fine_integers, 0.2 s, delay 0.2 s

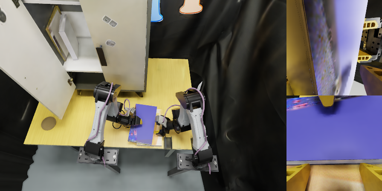R 230 -53 57, 6 82 -58, 99 -11 -5, 73. L 234 69 62, -4 -88 -48, -2 -48 88, 75. Camera -130 30 1160, 47 1 -88, 6 -100 2
22966,-5250,5680,-17512,-15357,-8601,7296,23400,6887,6195,20740,-430,-290,7462

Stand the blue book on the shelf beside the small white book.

23421,-4326,6179,-17065,-15533,-8939,7268,24081,6607,7775,20630,-404,-87,7504
